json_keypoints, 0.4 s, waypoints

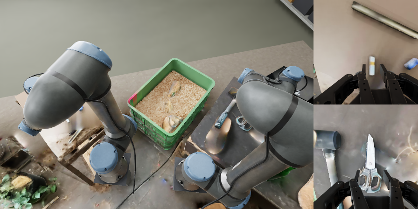R 378 -580 92, -1 0 -100, -58 -82 0, 52. L 256 536 36, 0 0 -100, 73 -69 0, 33. Camera -164 -17 973, 51 2 -86, 8 -100 2
{"right": {"points": [379.4, -580.5, 212.3, 399.2, -551.0, 92.2, 357.7, -610.0, 92.5]}, "left": {"points": [255.8, 535.9, 155.7, 275.1, 517.4, 35.7, 236.2, 554.2, 35.7]}}

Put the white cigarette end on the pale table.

{"right": {"points": [379.4, -580.4, 212.2, 399.2, -550.7, 92.1, 357.6, -609.8, 92.4]}, "left": {"points": [255.5, 535.7, 220.3, 275.1, 517.6, 100.2, 235.9, 554.7, 100.3]}}
